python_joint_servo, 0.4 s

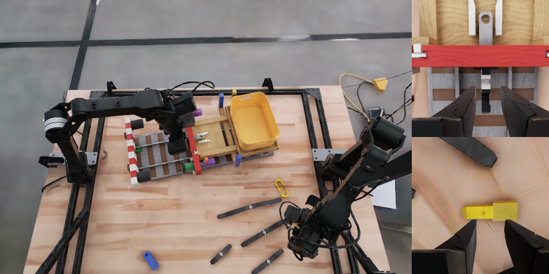R joints 53 89 52 -54 -1 85, -202 -316 54, -1 0 -100, 86 -52 -1, 23. L joints 16 105 85 -58 1 5, 107 87 133, 4 -24 -97, -98 -20 1, 20. Camera -315 -10 1017, 43 1 -90, -1 -100 -1
right.servo_j([0.931, 1.549, 0.916, -0.940, -0.023, 1.487])
right.gripper.move(0.023)
left.servo_j([0.282, 1.826, 1.487, -1.015, 0.021, 0.089])
left.gripper.move(0.020)

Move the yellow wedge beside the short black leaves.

right.servo_j([0.949, 1.542, 0.903, -0.941, -0.018, 1.469])
right.gripper.move(0.024)
left.gripper.move(0.021)
